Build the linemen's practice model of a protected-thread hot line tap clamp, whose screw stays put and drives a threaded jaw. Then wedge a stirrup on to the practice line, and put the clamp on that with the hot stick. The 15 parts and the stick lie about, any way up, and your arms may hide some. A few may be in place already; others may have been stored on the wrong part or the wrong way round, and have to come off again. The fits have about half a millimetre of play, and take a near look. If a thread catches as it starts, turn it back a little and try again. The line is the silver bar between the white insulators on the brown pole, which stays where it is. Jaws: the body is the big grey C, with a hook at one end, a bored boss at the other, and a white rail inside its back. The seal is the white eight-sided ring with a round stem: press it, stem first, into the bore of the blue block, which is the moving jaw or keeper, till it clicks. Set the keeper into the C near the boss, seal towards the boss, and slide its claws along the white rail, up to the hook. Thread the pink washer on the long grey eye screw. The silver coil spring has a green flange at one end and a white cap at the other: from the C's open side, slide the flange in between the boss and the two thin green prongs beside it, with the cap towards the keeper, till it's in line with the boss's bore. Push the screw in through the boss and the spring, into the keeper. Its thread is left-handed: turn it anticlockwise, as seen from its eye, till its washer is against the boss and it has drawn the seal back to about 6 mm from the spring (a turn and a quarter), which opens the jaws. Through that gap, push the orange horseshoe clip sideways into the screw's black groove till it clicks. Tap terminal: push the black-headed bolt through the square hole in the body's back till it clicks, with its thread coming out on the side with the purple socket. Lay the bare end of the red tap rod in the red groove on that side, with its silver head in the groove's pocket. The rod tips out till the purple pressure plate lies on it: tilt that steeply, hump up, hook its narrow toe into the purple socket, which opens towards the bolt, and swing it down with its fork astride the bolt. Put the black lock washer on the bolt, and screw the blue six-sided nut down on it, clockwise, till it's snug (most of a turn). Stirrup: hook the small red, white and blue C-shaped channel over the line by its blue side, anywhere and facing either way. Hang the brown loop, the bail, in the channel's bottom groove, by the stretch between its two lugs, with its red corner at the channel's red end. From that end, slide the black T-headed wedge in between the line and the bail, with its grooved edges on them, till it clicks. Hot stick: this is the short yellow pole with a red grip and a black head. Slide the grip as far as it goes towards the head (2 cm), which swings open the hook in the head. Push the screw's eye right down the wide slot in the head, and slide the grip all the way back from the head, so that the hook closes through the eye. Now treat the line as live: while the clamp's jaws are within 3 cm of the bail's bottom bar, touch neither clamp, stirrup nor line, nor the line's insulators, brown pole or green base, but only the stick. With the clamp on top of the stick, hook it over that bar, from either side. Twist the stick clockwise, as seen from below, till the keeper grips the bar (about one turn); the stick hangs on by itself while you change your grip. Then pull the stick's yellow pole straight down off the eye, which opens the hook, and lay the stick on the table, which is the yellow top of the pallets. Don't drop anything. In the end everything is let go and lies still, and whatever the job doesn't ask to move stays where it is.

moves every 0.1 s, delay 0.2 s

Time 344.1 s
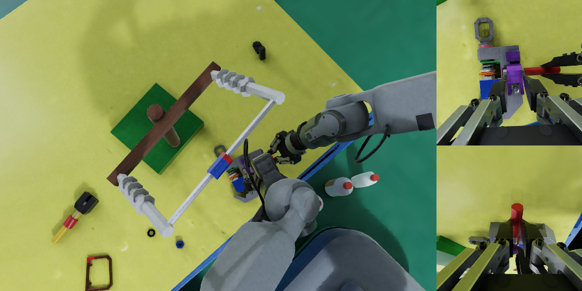C579 R527731284453586479545502411013e632608301 L518723277485594531589499546022e474626185

L501504498510500505490e499515489
L501504498510500505490e500516489
L501504498510500506490
L500504498511500506490
L500504498511500506490
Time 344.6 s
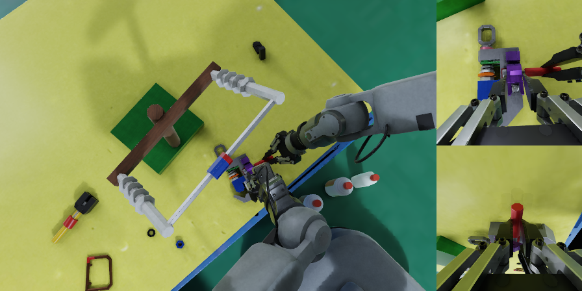C579 R527731284453586479545502411013e632608301 L518725276476584548589499546022e474632181

L500505498511500506490
L500503498506500503490
L500502498
hold
hold
